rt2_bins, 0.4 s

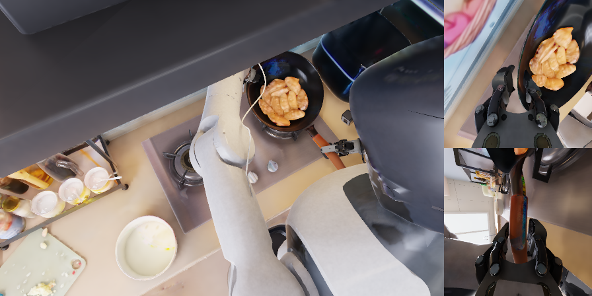R 239 -214 98, 47 80 -37, 5 -44 -89, 38. L 584 -116 172, 22 -50 -84, -80 -58 13, 17. Camera 86 281 968, 35 -20 -92, -49 -87 0

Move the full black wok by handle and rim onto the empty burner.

0 128 129 129 129 128 128 255 129 128 128 128 128 129 255
